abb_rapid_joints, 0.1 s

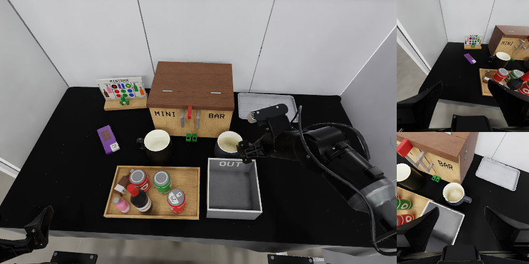R joints 19 73 -56 -1 44 -1, 310 -202 178, 54 20 -82, 36 -93 1, 99. L joints 1 0 -29 2 64 -5, 109 319 198, 84 7 -53, 10 -99 2, 99. Camera 21 -49 638, 57 1 -82, 2 -100 0
T_ROB_R: MoveAbsJ [19.1,73.2,-56.0,-1.0,44.5,-1.5], vmax, fine, tool0;
T_ROB_R: g_MoveTo 98.6;
T_ROB_L: MoveAbsJ [0.6,0.1,-29.4,2.4,63.7,-4.8], vmax, fine, tool0;
T_ROB_L: g_MoveTo 98.6;

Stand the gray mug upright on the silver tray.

T_ROB_R: MoveAbsJ [21.2,82.1,-59.9,0.0,41.5,-2.1], vmax, fine, tool0;
